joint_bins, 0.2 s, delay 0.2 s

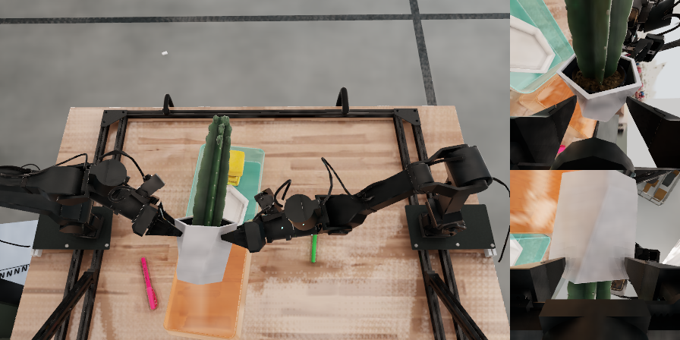R joints 10 105 56 34 5 65, -68 61 189, -5 96 -28, -47 22 86, 72. L joints 7 40 23 -10 21 -59, -59 185 197, -34 -83 -44, -49 -24 84, 72. Camera -317 -10 1010, 45 2 -90, 1 -100 -2

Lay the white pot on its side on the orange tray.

120 136 121 149 115 150 225 154 144 118 154 162 116 226
